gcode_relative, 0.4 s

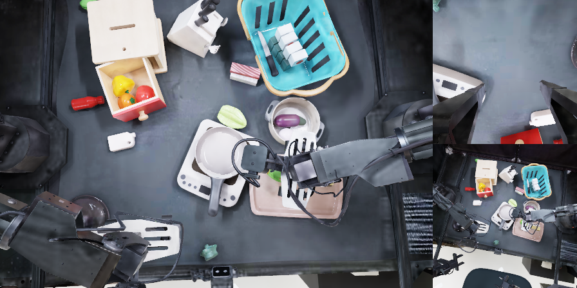R -86 -156 65, 0 1 -100, -97 23 0, 60. L -181 145 131, 1 0 -100, -1 100 0, 59. Camera -97 5 699, 13 0 -99, -4 -100 0

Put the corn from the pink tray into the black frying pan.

T1 G91 G1 X-0.4 Y1.8 Z-24.6 A0.2 B0.1 C0.1 S55.8
T2 G91 G1 X-0.4 Y0.2 Z0.0 A0.0 B0.0 C0.0 S59.5
